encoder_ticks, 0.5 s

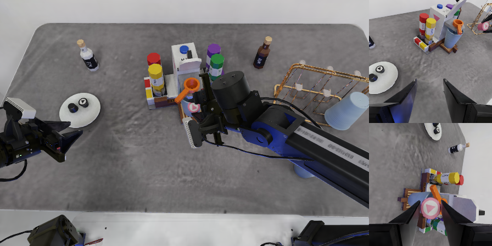R joints 44 82 66 -23 0 -74, 311 -14 207, 53 54 -66, 66 23 72, 31. L joints 27 52 53 -60 49 42, 236 273 226, 62 -51 -59, -54 -83 15, 43. Camera -1 -3 726, 46 2 -89, 2 -100 -1
2543,2976,2794,1787,2046,1206,31,2360,2638,2651,1361,2608,2530,43

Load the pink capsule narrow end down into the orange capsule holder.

2536,3103,2955,1684,2167,1849,0,2413,2634,2659,1340,2592,2652,43
